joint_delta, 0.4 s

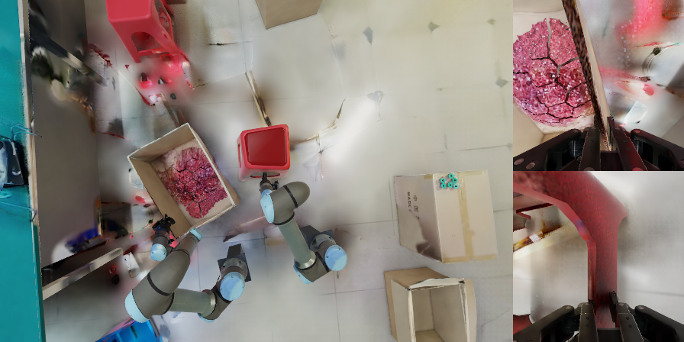R joints 105 -21 121 -212 -101 -65, 477 -51 126, 39 -8 -92, -90 18 -40, 23. L joints 122 -49 135 -205 -102 25, 389 606 312, 49 8 -87, -10 99 3, 12. Camera 485 86 1799, 3 -6 -100, -24 -97 5

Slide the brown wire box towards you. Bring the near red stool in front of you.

R502521485488498502478 L510506500497490504488
